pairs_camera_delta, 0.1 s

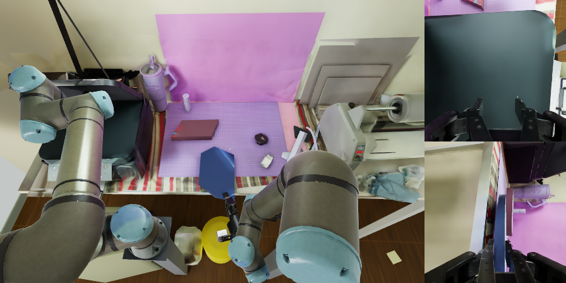R 57 228 978, -29 -64 71, -8 -72 -69, 19. L -478 -49 904, 1 37 93, 2 93 -37, 53. Camera 974, -2 -56 -83

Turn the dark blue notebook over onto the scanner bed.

R: position x=+2 y=-5 z=-13 rotation rx=+5.0 ry=-1.1 rz=+0.6 grip=-19 | L: position x=+0 y=+0 z=+0 rotation rx=+0.0 ry=+0.0 rz=+0.0 grip=-1
